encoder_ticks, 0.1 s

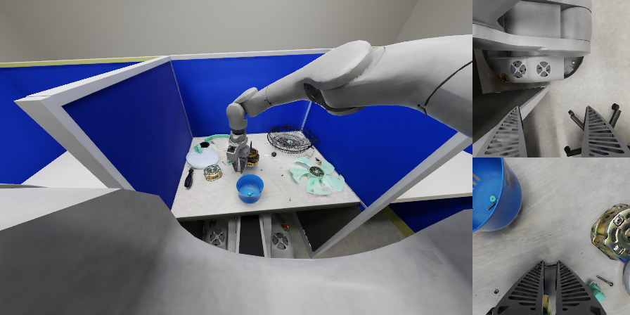R joints 12 6 -131 -53 22 21 60, 269 60 15, 0 0 -100, 32 95 0, 23. L joints 166 21 -10 -155 73 15 -65, -179 279 -78, 16 0 -99, -99 0 -16, 119. Base. Head 4 42. Camera -241 28 556, 75 7 -66, 6 -100 -3
2188,2115,553,1446,2304,2282,2736,23,3932,2282,1938,279,2878,2215,1313,119,0,0,2048,2097,2523

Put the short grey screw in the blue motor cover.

2202,2110,553,1423,2309,2276,2737,19,3932,2282,1938,279,2878,2215,1313,119,0,0,2048,2097,2522
